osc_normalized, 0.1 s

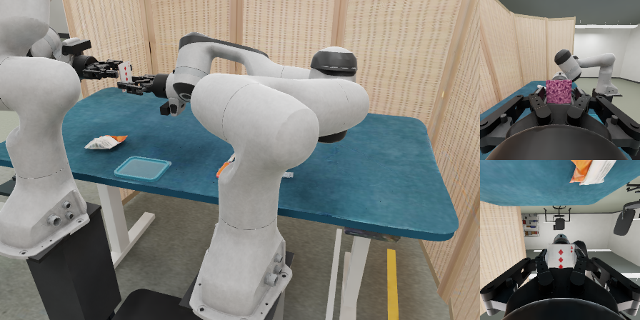R 425 300 204, -5 100 0, -100 -5 1, 53. L 422 314 241, 5 -100 0, -100 -5 0, 69. Camera -536 -428 576, 82 30 -50, 34 -94 0

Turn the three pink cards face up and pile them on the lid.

[0.001, -0.002, 0.000, 0.000, 0.000, 0.000, 0.06, -0.001, 0.017, 0.000, 0.000, 0.000, 0.000, -0.64]
